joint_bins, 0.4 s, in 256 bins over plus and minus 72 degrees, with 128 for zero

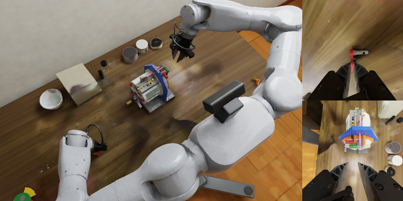R joints 4 -35 -8 -98 26 37 72, 410 -151 256, -1 27 -96, 100 4 0, 23. L joints 52 -15 -17 -89 135 -40 34, 326 355 18, 5 -22 -97, 65 74 -14, 6. Camera -34 286 1134, 35 -23 -91, -56 -83 0

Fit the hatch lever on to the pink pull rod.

128 128 128 128 128 128 128 74 127 130 127 126 128 127 129 0
